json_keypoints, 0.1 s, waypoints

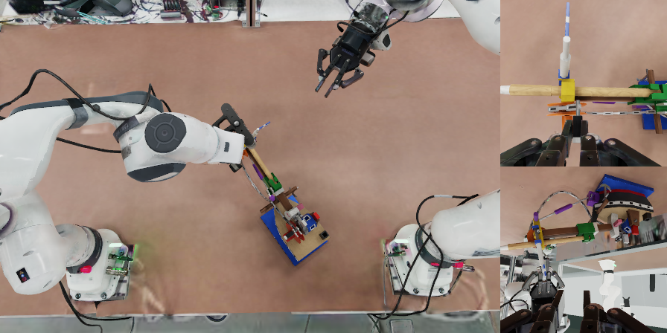R 371 -178 374, -73 56 -40, -60 -80 -2, 22. L 236 63 274, 29 -29 -91, -83 -55 -8, 10. Camera -85 18 1042, 34 0 -94, -1 -100 -1
{"right": {"points": [458.4, -244.8, 421.6, 383.4, -161.4, 374.1, 358.5, -194.9, 373.0]}, "left": {"points": [201.2, 97.7, 383.4, 223.3, 54.3, 272.7, 248.3, 71.0, 275.2]}}

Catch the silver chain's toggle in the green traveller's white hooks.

{"right": {"points": [458.9, -243.9, 422.3, 383.0, -161.4, 374.7, 358.6, -194.5, 373.9]}, "left": {"points": [191.5, 90.6, 376.8, 217.5, 50.7, 266.2, 234.1, 61.7, 267.9]}}
